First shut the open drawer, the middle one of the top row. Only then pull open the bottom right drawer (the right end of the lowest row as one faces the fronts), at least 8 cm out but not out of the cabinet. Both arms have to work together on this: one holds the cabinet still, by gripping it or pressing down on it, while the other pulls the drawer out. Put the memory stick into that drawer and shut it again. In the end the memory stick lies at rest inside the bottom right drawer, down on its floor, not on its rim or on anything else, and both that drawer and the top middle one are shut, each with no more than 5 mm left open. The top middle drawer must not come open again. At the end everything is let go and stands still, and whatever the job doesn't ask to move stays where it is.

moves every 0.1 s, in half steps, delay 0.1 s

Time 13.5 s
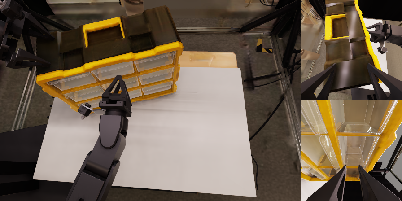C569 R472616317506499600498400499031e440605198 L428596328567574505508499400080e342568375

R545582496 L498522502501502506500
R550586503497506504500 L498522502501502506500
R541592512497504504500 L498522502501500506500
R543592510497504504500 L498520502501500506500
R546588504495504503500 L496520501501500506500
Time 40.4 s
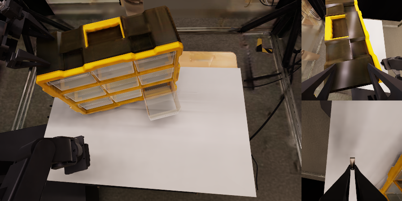C569 R434661265500600500475500597010e428569207 L428596328567574504507500400080e342569376

L498520502501500506500
R520490514501492492500 L498520502501500506500
R542480528505482487500 L498520502501500506500
R561472534505480483500 L498522502501500506500
R569472533505482483500 L498520502501500506500
R566476527507488483500 L498520502501500506500
R566476529507488483500 L498520502501500506500
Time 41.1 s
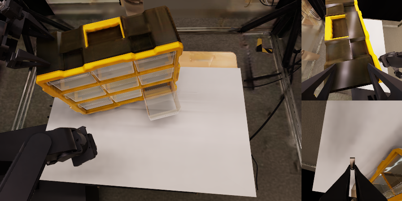C569 R443655273510599506457499590010e426565210 L428596328567574504507500400080e342569376

R569474531507484483500 L498522502501500508500
R570472529505488483500e503504507 L498520502501500506500
R570472529505486483500e506510501 L498520502501500506500
R566474537511482486500 L498520502501500506500
R564482530508488489500 L498520502501500506500
